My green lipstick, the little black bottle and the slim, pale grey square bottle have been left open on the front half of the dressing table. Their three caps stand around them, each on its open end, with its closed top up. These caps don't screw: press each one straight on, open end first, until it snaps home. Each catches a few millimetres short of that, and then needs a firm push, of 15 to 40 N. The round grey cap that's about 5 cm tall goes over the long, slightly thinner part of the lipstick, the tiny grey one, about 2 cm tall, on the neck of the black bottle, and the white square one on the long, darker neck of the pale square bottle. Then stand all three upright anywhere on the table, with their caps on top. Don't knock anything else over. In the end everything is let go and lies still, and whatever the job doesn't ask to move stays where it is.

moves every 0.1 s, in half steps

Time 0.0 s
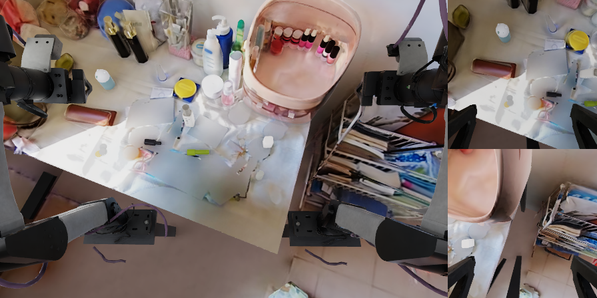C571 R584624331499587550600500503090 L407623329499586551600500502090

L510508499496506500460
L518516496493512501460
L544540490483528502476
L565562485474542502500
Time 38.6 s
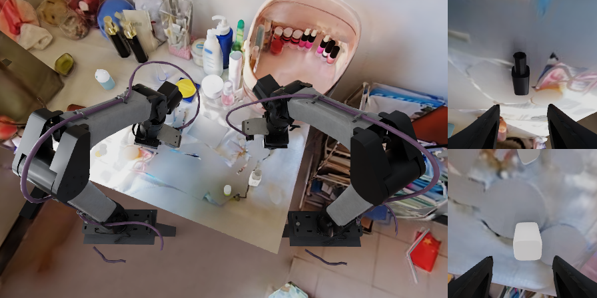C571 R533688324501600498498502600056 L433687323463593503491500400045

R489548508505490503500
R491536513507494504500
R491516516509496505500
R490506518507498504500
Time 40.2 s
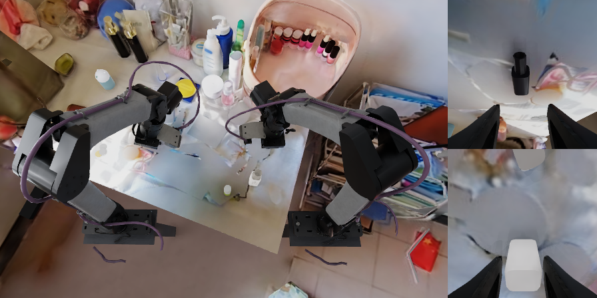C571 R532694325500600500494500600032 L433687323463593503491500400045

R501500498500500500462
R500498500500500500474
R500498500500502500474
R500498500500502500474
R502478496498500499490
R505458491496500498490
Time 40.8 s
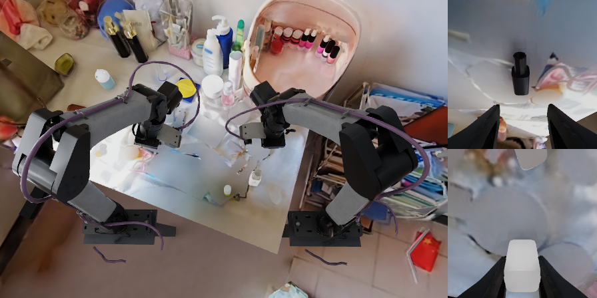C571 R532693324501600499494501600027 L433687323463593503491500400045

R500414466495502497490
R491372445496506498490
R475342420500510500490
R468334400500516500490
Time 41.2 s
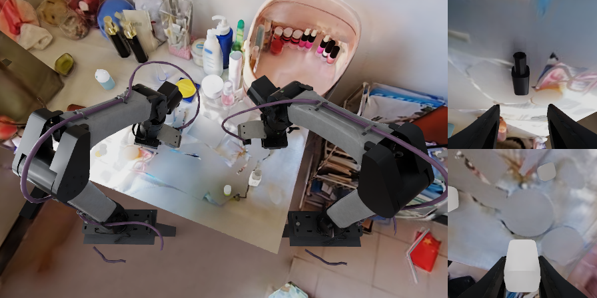C571 R529676317500600500493500600027 L433687323463593503491500400045

R463362384498526499490
R463388375496534500490
R472426384495538497490
R479450400495538497490
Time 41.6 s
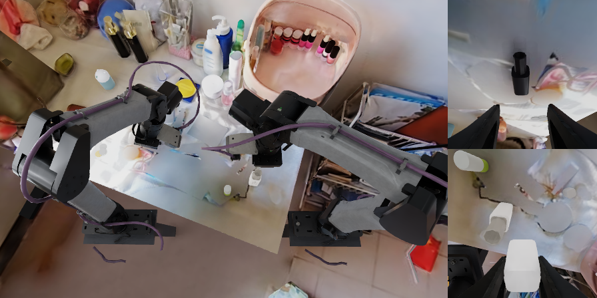C571 R521661300500600500500500600027 L433687323463593503491500400045

R491480438496532498490
R497498469499526502490
R500502491501520503490
R500500496501512503490
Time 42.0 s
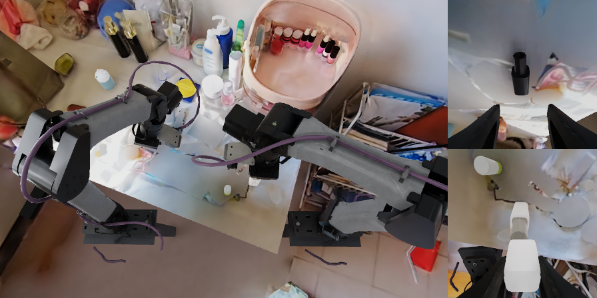C571 R521661294502600499510501600027 L433687323463593503491500400045

R496494500502508505490
R496492500503506506490
R496492500503504506490
R496492500502504505490
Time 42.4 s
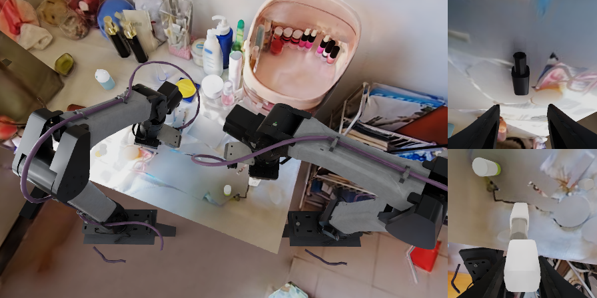C571 R520661294501600499511501599027 L433687323463593503491500400045

R496492500
R496494500
R496496500
R496496498
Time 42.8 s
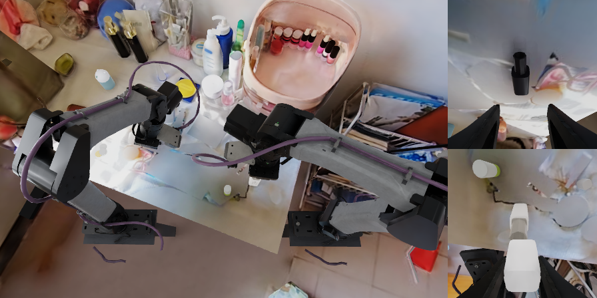C571 R520660294501600499513500599027 L433687323463593503491500400045

R496496498
R498496499
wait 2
R497508496502502501490
R495516493502504501490
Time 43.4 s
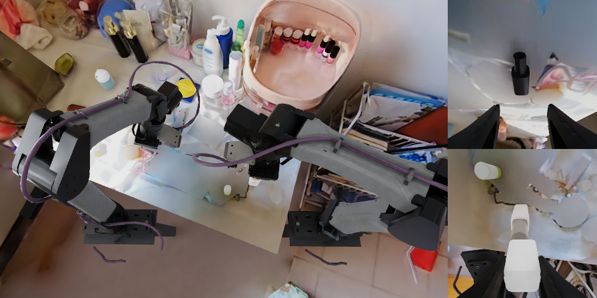C571 R520660293499600500513500599027 L433687323463593503491500400045

R497526494
R501534494
R503536499
R500534500
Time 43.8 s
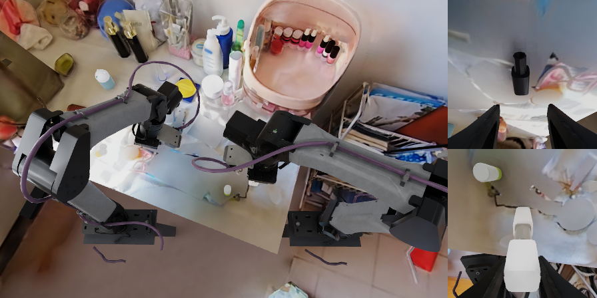C571 R520664292499600500514500599027 L433687323463593503491500400045

R500538500
R500544500
R500544500
R499540502
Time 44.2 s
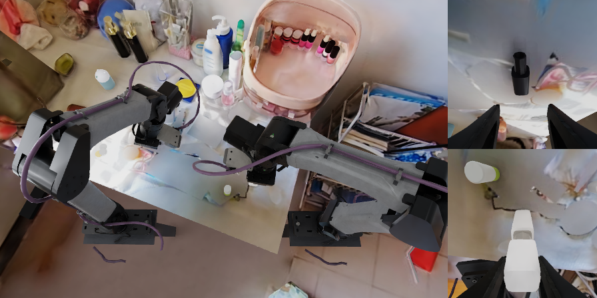C571 R520669292499600500514500599027 L433687323463593503491500400045

R499540502
R500540500
R502544501
R503546499
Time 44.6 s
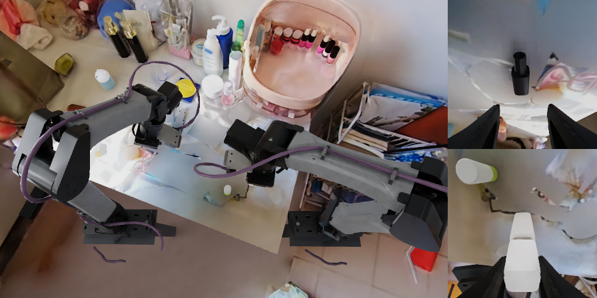C571 R520672292498600500514500599027 L433687323463593503491500400045

R509546496
R515552494
R513552493497500494490
R513552493496500491490
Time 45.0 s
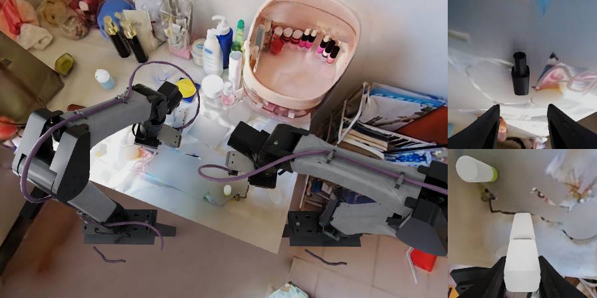C571 R520673292496600502514499599027 L433687323463593503491500400045

R513550493494500490490
R512544495494500490490
R509532496494500490490
R505520498494500490490
R502512501494500490490
R498504504494500490490
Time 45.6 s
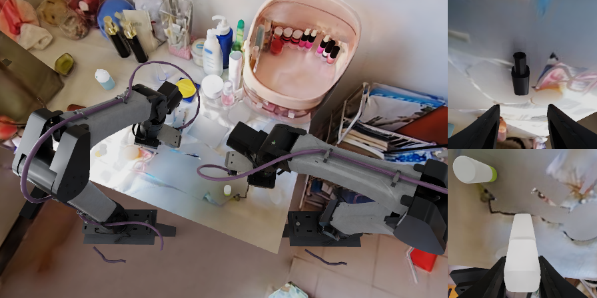C571 R520674292497600501514499599027 L433687323463593503491500400045

R499504502496500491490
R499504502498500495490
R499506502
R502506501
R502506501
R501506503
R502506501
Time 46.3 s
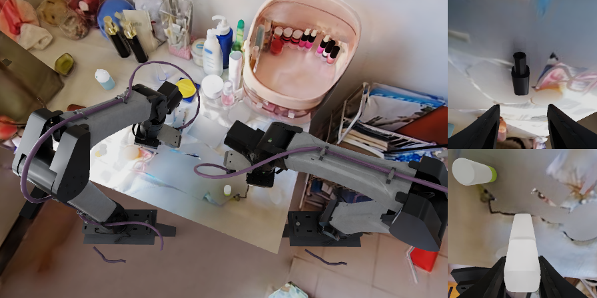C571 R519674292498600500514500599027 L433687323463593503491500400045

R502504501
R502504501
R502504501
R502504501
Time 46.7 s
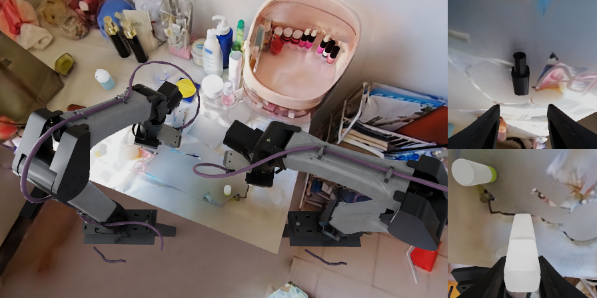C571 R519674292499600500514500599027 L433687323463593503491500400045

R502504501
R502504501
R502504501499500497528
R501504498498500499528
R501504498498500499524
hold
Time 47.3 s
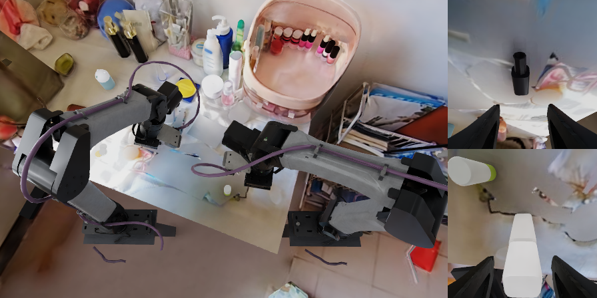C571 R519675292501600499514501599053 L433687323463593503491500400045

R502496501
R502496501
R502496501
R503480499
R503464499
R504436489
R503414481
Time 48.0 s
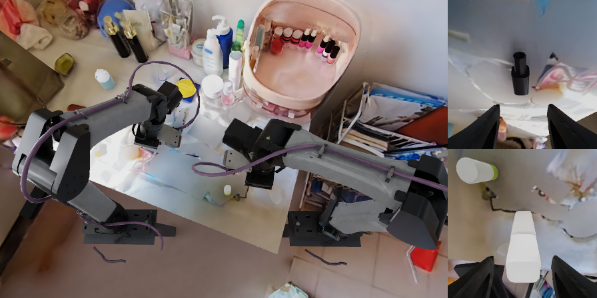C571 R519670292500600500514500599053 L433687323463593503491500400045

R512426440
R525448404499504497500
R534476387497504494500
R539494396495508493500
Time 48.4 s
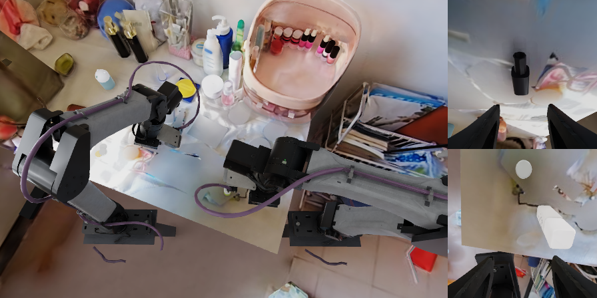C571 R519661280496600501510499599053 L433687323463593503491500400045

R533502427496510491500
R523504449497512494500
R514502474498512495500
R511502488499510497500
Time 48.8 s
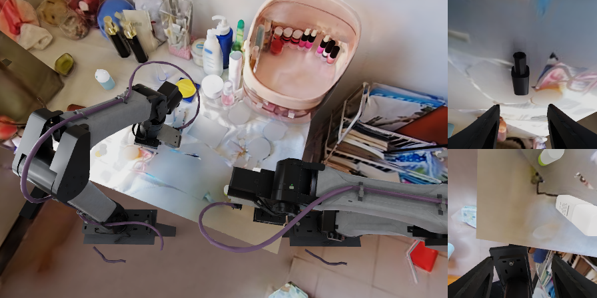C571 R523662270499600500513500599053 L433687323463593503491500400045

R509500496499506497500
R508500498
R506500497
R506500497
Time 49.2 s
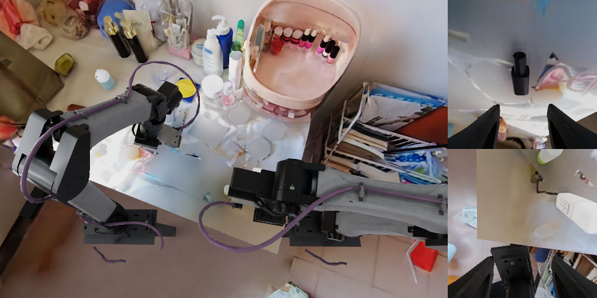C571 R523662270499600500514500599053 L433687323463593503491500400045

R505500498
R504500497
hold
hold
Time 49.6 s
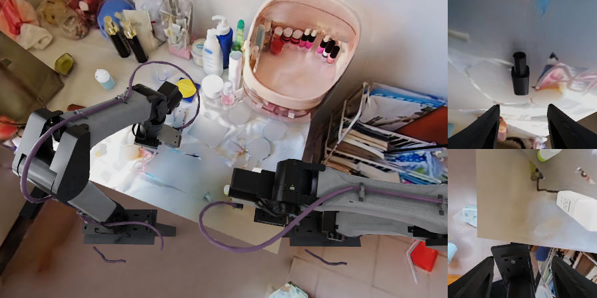C571 R524662270500600500515500599053 L433687323463593503491500400045

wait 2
L506516501
L510530503500498500500
L511548504
L512558507
L510548510505496498500
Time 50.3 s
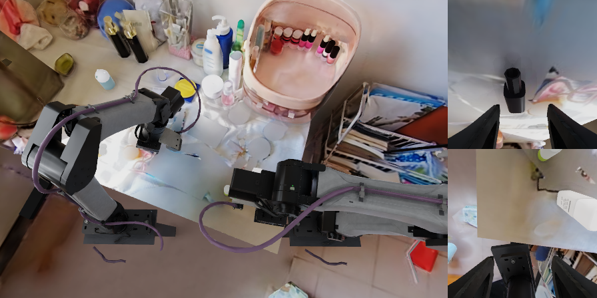C571 R524662270500600500515500599053 L433694322461592499492496400045

L513536514508498498500
L514518517509498496500
L511510513509500496500
L510506510506500497500
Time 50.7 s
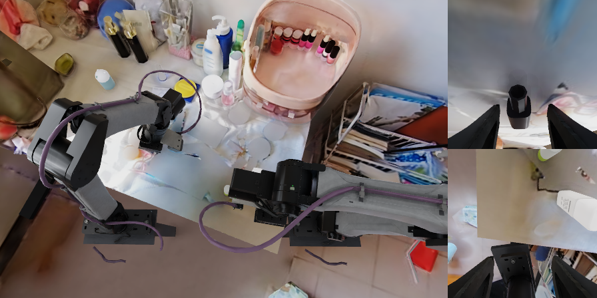C571 R524662270500600500515500599053 L433697323461592500493497400045

L510504507
L510502507
L508502507
L508502507
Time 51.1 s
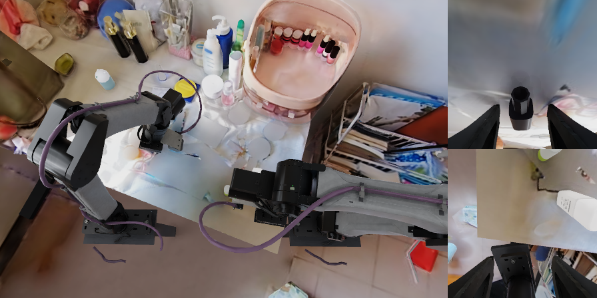C571 R524662270500600500515500599054 L434697323462592501493499400045

L507502504
L504502502
hold
hold
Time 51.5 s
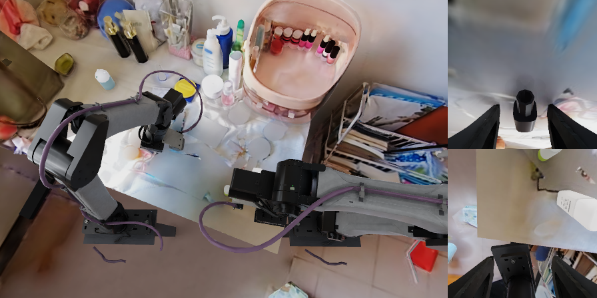C571 R524662270500600500515500599054 L434697324462593503493500400045

hold
hold
L499500497500500500460
L499500497500500500460
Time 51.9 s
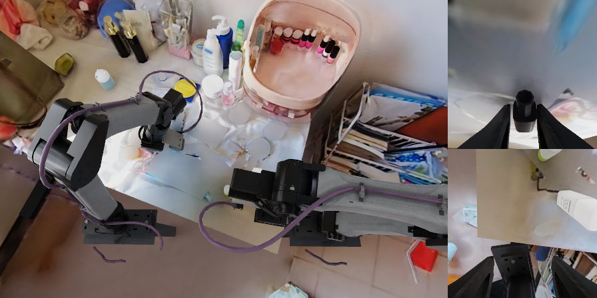C571 R524662270500600500515500599054 L434697324462593503493500400021

L499500497500500500475
L500500500500500500482
L500500500500500500482
L500500500500500500482
L500482500
L500462500
L521444495498498483490
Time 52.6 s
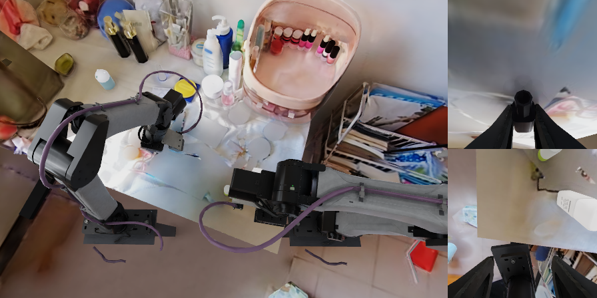C571 R524662270500600500515500599054 L434697323462593501493498400018

L544428494496494466490
L576422494498490440490
L594426490495488425490
L602442487496490416490
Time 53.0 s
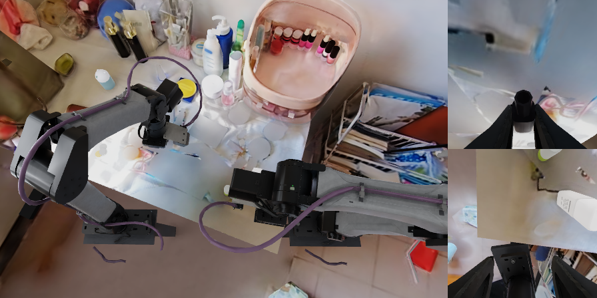C571 R524662270500600500515500599054 L444688322487599499496499400018

L605450491498488412490
L610458503504490409490
L616462508510490405490
L619462519517490402490
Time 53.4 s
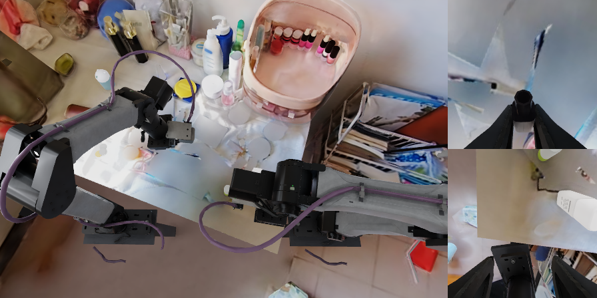C571 R524662270500600500515500599054 L457686318526597497502496400018

L621454529522490401490
L623444542530490398490
L623434553539490396490
L623430553544490394490
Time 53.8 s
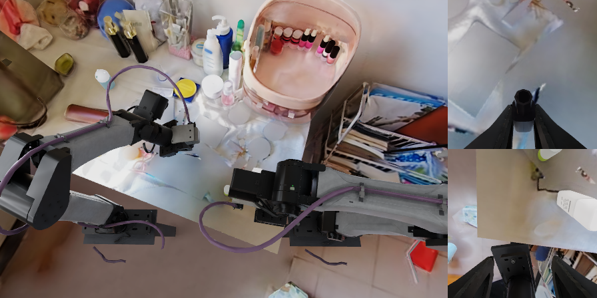C571 R524662270500600500515500599054 L471687318562578506510499401018

L621424550549492393490
L611438535540494401490
L602456517531498410490
L576488503517498432490
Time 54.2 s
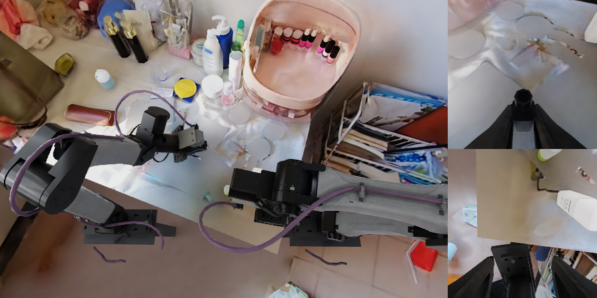C571 R524662270500600500515500599054 L481689319582556516517502402018

L555508496507500449490
L539500503509500462490
L522500510510500478490
L509500509506498489490
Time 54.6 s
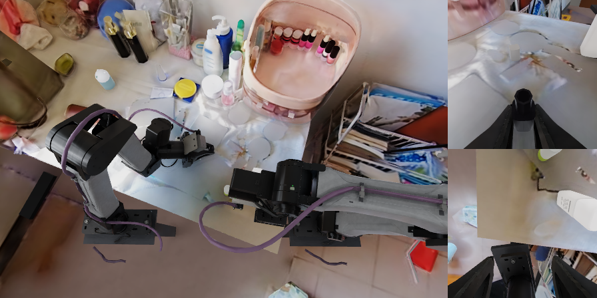C571 R524662270500600500515500599054 L487693317591538516517499401018

L503500506
L502500505
L500500504
L500500504
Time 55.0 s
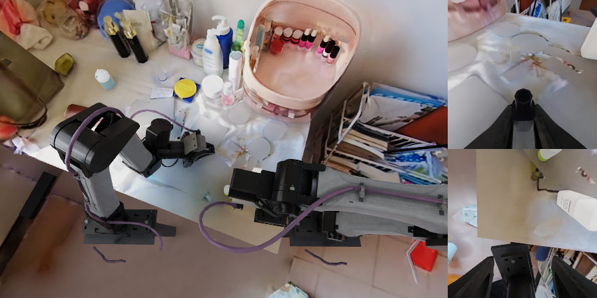C571 R524662270500600500515500599054 L487693317592537516517499402018

L500500504
L500500504
hold
hold
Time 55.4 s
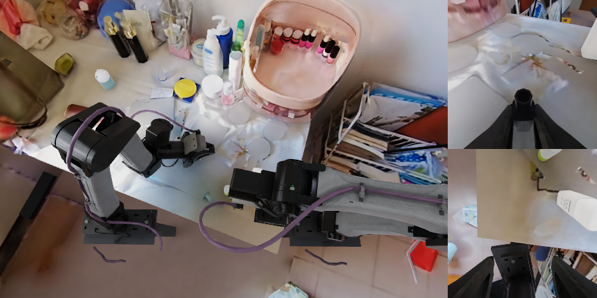C571 R524662270500600500515500599054 L487693318592537516517500402018

hold
hold
L501500503502498501527
L501500503502498501527
L501500503500500500523
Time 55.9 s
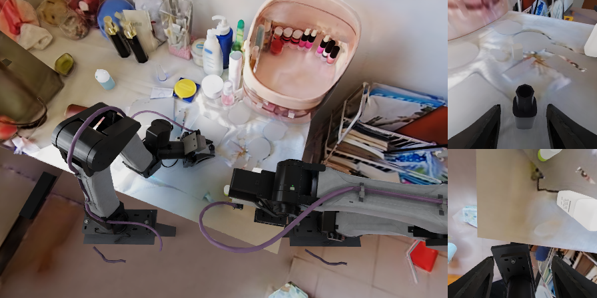C571 R524662270500600500515500599054 L487694318591538517519500402044

L503494499
L503492499
L504492500
L504492500
L495484493496502500500
L487476486491502504500
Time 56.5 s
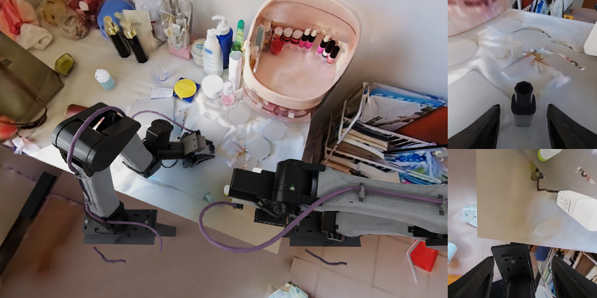C571 R524662270500600500515500599054 L487694317591539517519498402044

L473446478485502506500
L462424473484502509500
L471440482483496532500
L484474491481488556500
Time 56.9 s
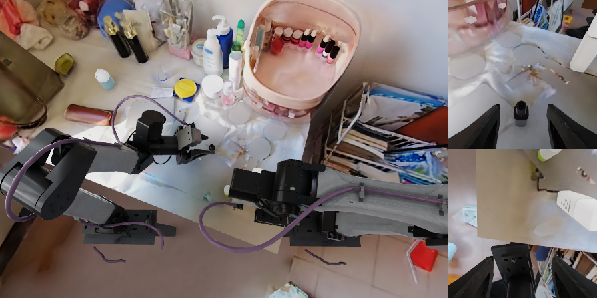C571 R524662270500600500515500599054 L485679317589543517520497402044

L508510502479486575500
L519532503477484588500
L518544501474482593500
L513546500474482598500
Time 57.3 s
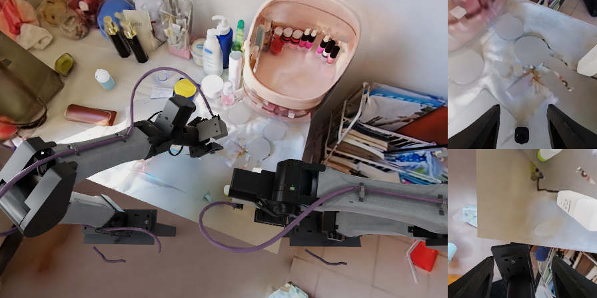C571 R524662270500600500515500599054 L495677319569571515522499402044

L506548497469480599500
L501544494467480598500
L499534493468478596500
L498526492469480595500
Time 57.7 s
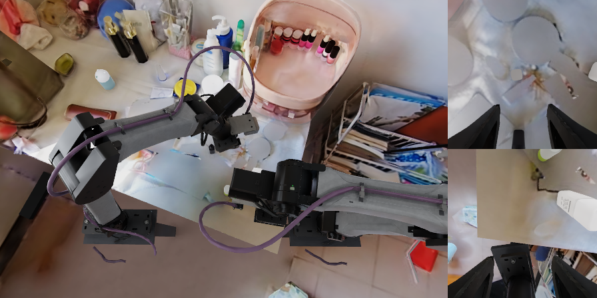C571 R524662270500600500515500599054 L506680321534594507528497404044

L505522498476480582500
L510520507482482570500
L487528502488484551500
L471534498492488536500
